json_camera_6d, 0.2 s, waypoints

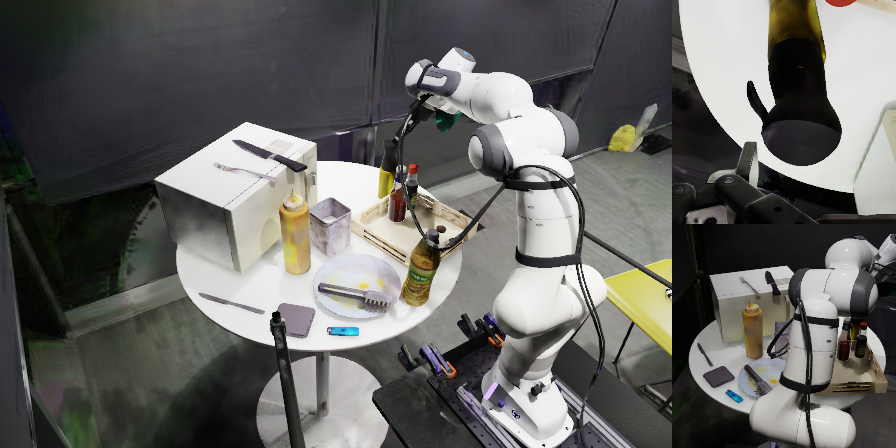R 209 -279 1589, -42 55 72, -49 53 -69, 89. Camera 1031, 0 -78 -63
{"arm": {"position": [0.209, -0.279, 1.589], "rotation": [0.763, 0.645, -0.045, -0.492, 0.534, -0.688], "gripper": 0.089}}

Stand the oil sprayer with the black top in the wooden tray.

{"arm": {"position": [0.205, -0.287, 1.603], "rotation": [0.755, 0.656, -0.011, -0.484, 0.545, -0.685], "gripper": 0.089}}
